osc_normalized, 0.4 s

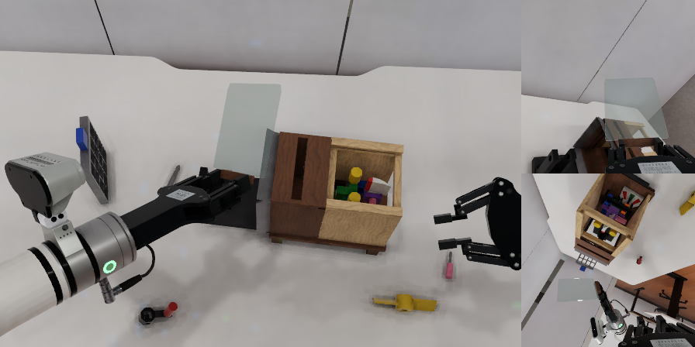R 305 -131 250, -6 94 -34, -88 -21 -43, 21. L 370 101 210, 63 -70 -34, -43 -68 60, 44. Camera 94 51 776, 46 2 -89, 4 -100 0

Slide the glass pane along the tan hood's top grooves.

[-0.089, 0.171, 0.090, 0.266, -0.161, 0.083, 0.34, -0.211, -0.124, 0.187, -0.276, -0.103, -0.070, 0.02]
